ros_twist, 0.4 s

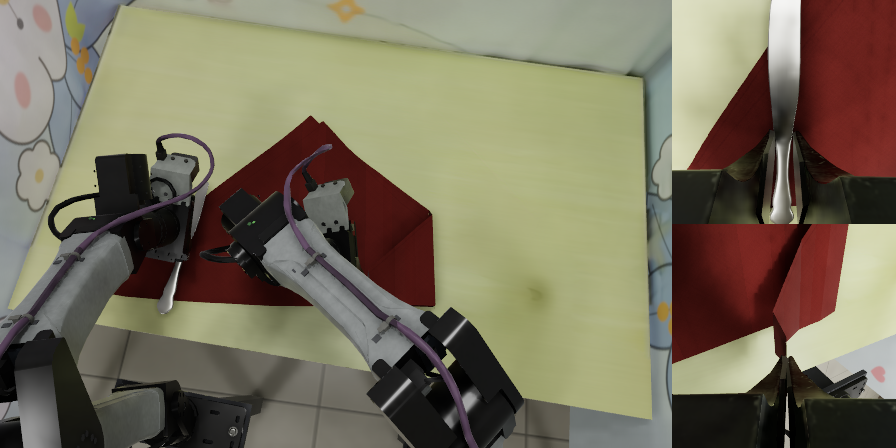R 235 -15 84, 31 -49 -82, 11 -83 54, 0. L 263 284 18, 41 -2 -91, -3 -100 1, 15. Camera 88 -3 802, 30 6 -95, 18 -98 0

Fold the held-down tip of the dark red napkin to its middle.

right_twist: {linear: {x: 0.000, y: -0.001, z: 0.001}, angular: {x: 0.00, y: 0.00, z: 0.00}}
right_gripper: {position: 0.000}
left_twist: {linear: {x: 0.000, y: 0.000, z: 0.000}, angular: {x: 0.00, y: 0.00, z: 0.00}}
left_gripper: {position: 0.000}
